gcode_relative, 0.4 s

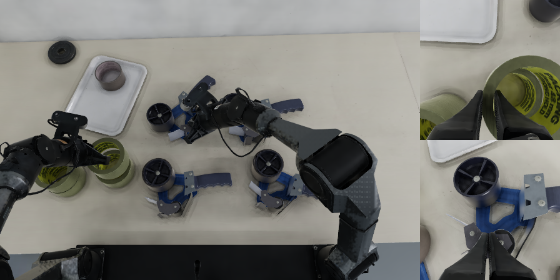R 364 37 82, 26 56 -79, 78 -60 -17, 2. L 268 300 119, 35 -9 -93, -26 -97 0, 13. Camera -4 -14 850, 38 1 -93, -2 -100 -1

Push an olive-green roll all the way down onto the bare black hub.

T1 G91 G1 X0.0 Y0.0 Z0.0 A0.0 B0.0 C0.0 S2.3
T2 G91 G1 X77.4 Y-58.0 Z-1.7 A-1.7 B-6.3 C-14.4 S0.1
